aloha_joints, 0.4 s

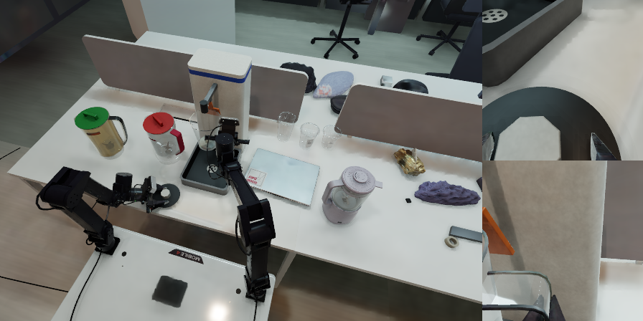R joints 32 101 77 17 20 8, 496 -49 284, 96 24 -15, 22 -97 -12, 8. L joints 2 87 13 32 54 39, 260 177 30, 46 -78 -42, -86 -51 0, 69. Camera -210 -290 1056, 58 15 -80, 27 -96 1
[0.040, 1.518, 0.219, 0.551, 0.936, 0.679, 0.79, 0.565, 1.759, 1.352, 0.290, 0.341, 0.134, 0.09]

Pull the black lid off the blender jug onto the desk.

[0.040, 1.518, 0.219, 0.551, 0.936, 0.679, 0.80, 0.586, 1.730, 1.314, 0.301, 0.373, 0.131, 0.00]
